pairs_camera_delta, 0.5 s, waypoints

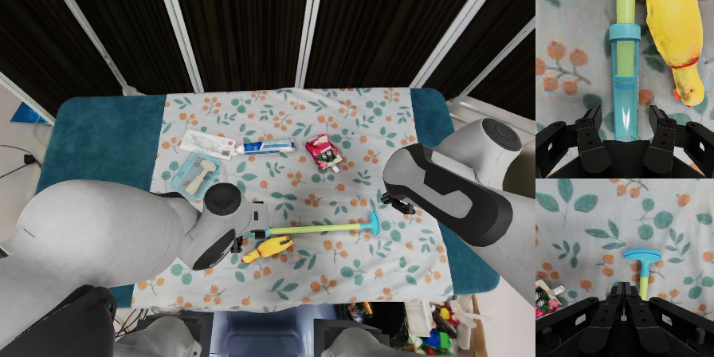R 315 52 755, -17 38 91, 6 93 -37, 1. L -87 160 846, -1 37 93, 6 93 -37, 54. Camera 869, 1 -37 -93

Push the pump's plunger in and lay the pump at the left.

R: position x=+1 y=+0 z=-1 rotation rx=-0.1 ry=+0.7 rz=+0.0 grip=-1 | L: position x=+1 y=+1 z=+0 rotation rx=+0.0 ry=-0.1 rz=+0.0 grip=-43
